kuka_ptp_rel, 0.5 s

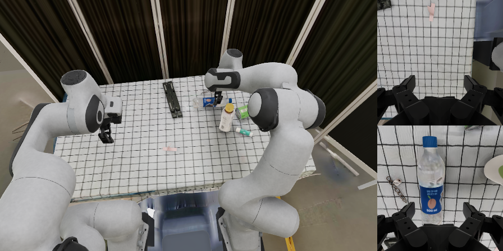R joints -30 33 32 -111 -9 140 50, 628 -210 103, 2 20 -98, -100 0 -2, 85. L joints 1 -40 0 -153 0 113 45, 337 257 321, 1 0 -100, -100 -1 -1, 85. Camera -109 -39 1114, 49 -2 -87, -7 -100 -2

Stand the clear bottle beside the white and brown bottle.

R: PTP_REL {A1 -3.03, A2 3.52, A3 1.81, A4 3.20, A5 3.29, A6 -1.83, A7 -4.34}
R: GRIP(85.0)
